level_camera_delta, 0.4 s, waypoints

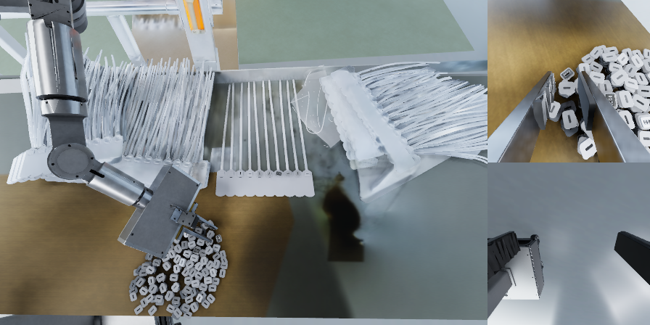R 42 446 -540, 1 100 1, 33 0 -94, 96. L -89 525 62, 62 73 -28, -36 -5 -93, 22. Camera 556, -1 91 42, 100 1 0

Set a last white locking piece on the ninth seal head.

L499504500500500500499
